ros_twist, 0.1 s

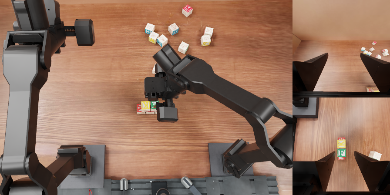R 206 1 106, -1 42 -91, 100 1 0, 50. L 350 251 314, 76 -1 -65, -2 -100 0, 86. Camera -49 32 894, 31 0 -95, -2 -100 -1

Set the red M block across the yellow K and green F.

right_twist: {linear: {x: -0.009, y: 0.004, z: -0.012}, angular: {x: 0.00, y: 0.00, z: 0.00}}
right_gripper: {position: 0.050}
left_twist: {linear: {x: 0.000, y: 0.000, z: 0.000}, angular: {x: 0.00, y: 0.00, z: 0.00}}
left_gripper: {position: 0.086}
